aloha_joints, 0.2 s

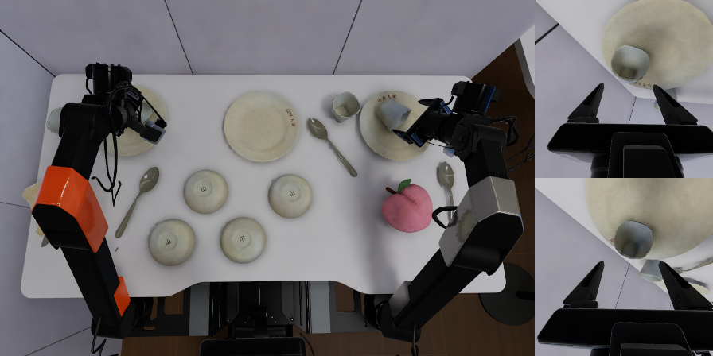R joints -11 125 -103 37 18 121, 489 -369 98, 54 19 -82, -71 63 -32, 86. L joints -6 130 -120 52 14 120, 497 327 95, 49 19 -85, -77 56 -31, 87. Camera 152 -2 850, 23 -2 -97, 1 -100 2
[-0.100, 2.267, -2.099, 0.901, 0.245, 2.097, 0.93, -0.190, 2.180, -1.802, 0.646, 0.321, 2.113, 0.92]

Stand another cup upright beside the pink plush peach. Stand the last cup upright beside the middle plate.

[-0.102, 2.265, -2.091, 0.894, 0.240, 2.098, 0.92, -0.189, 2.187, -1.808, 0.647, 0.320, 2.109, 0.92]
